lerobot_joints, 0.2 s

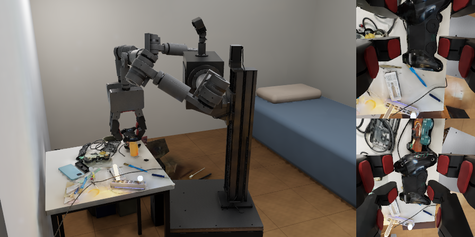R joints 8 114 18 -34 -93 -105 -47, 481 -39 131, -8 4 -100, -96 -28 6, 74. L joints -31 101 22 -67 -131 72 5, 474 34 122, 1 -13 -99, -97 -25 2, 55. Torso joints 488. Base. Camera 262 1766 861, -3 -94 -34, -100 4 0
{"right_j1.pos": 8.5, "right_j2.pos": 114.4, "right_j3.pos": 18.4, "right_j4.pos": -34.1, "right_j5.pos": -93.4, "right_j6.pos": -105.0, "right_j7.pos": -46.9, "right_grip.pos": 70, "left_j1.pos": -30.7, "left_j2.pos": 101.1, "left_j3.pos": 21.9, "left_j4.pos": -67.3, "left_j5.pos": -131.0, "left_j6.pos": 72.1, "left_j7.pos": 4.7, "left_grip.pos": 52, "t1.pos": 488.1, "forward.pos": 0.0, "left.pos": 0.0, "turn_left.pos": 0.0}

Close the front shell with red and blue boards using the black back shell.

{"right_j1.pos": 8.5, "right_j2.pos": 114.4, "right_j3.pos": 18.4, "right_j4.pos": -34.1, "right_j5.pos": -93.4, "right_j6.pos": -105.0, "right_j7.pos": -46.9, "right_grip.pos": 59, "left_j1.pos": -30.7, "left_j2.pos": 101.1, "left_j3.pos": 21.9, "left_j4.pos": -67.3, "left_j5.pos": -131.0, "left_j6.pos": 72.1, "left_j7.pos": 4.7, "left_grip.pos": 42, "t1.pos": 488.1, "forward.pos": 1.2, "left.pos": -9.7, "turn_left.pos": -1.1}
